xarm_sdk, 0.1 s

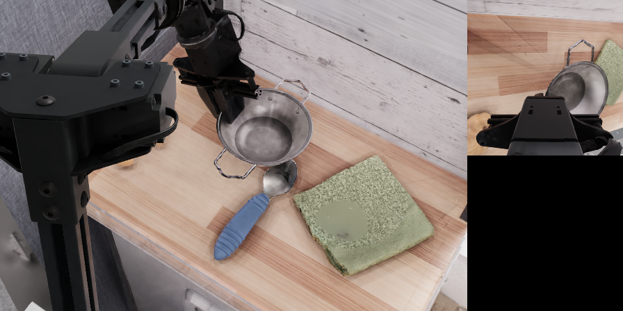R 323 123 63, 0 -38 -93, 4 -93 38, 5. Camera -12 -121 599, 45 32 -83, 58 -82 0
arm.set_servo_cartesian([322.8, 123.2, 62.8, 157.9, 0.6, 2.0])
arm.set_gripper_position(81)

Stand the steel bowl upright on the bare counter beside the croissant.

arm.set_servo_cartesian([323.6, 144.8, 53.0, 157.7, -0.1, 8.1])
arm.set_gripper_position(0)
